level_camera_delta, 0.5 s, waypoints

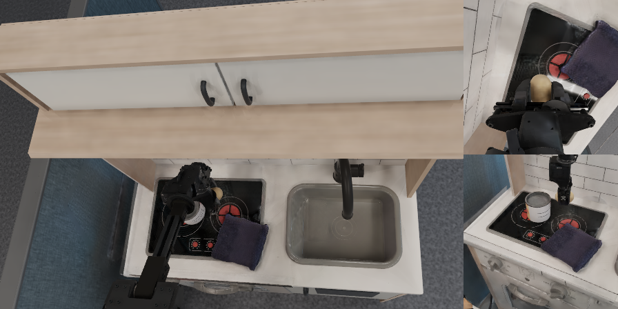R -232 882 255, -1 100 4, 27 4 -96, 30. Camera 951, -19 91 36, 98 21 0

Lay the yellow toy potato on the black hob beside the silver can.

R485529526499498500470
